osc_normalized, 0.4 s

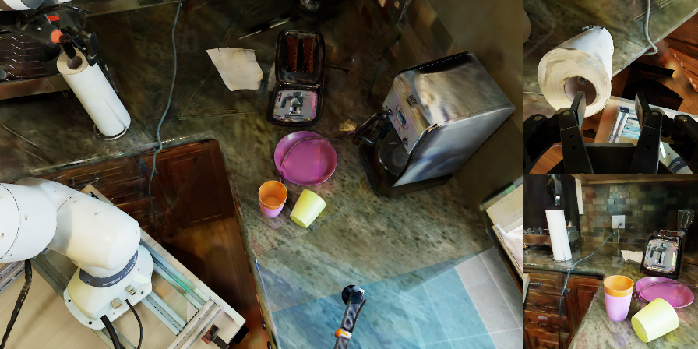R 278 346 315, 0 -1 -100, 27 -96 1, 57. Camera 27 -413 1009, 36 29 -89, 63 -77 1

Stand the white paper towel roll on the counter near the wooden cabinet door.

[0.002, -0.001, 0.001, 0.000, 0.000, 0.000, -0.32]
